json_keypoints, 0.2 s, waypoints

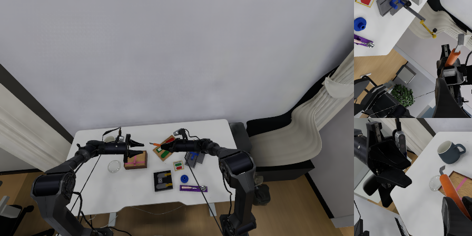R 370 -17 298, 24 92 -30, 63 -39 -67, 12. L 362 98 310, 11 -91 -39, 62 -24 75, 31. Camera -44 -66 1058, 61 -4 -79, -9 -100 -2
{"right": {"points": [341.3, -127.2, 334.3, 360.4, -10.5, 308.5, 380.4, -22.8, 287.2]}, "left": {"points": [348.7, 207.8, 357.2, 378.2, 92.0, 329.5, 346.5, 104.4, 291.1]}}

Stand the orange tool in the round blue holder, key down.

{"right": {"points": [339.7, -124.4, 336.6, 360.3, -9.2, 308.4, 373.1, -16.5, 294.9]}, "left": {"points": [350.8, 192.4, 359.8, 389.6, 78.3, 335.7, 354.0, 86.3, 298.0]}}
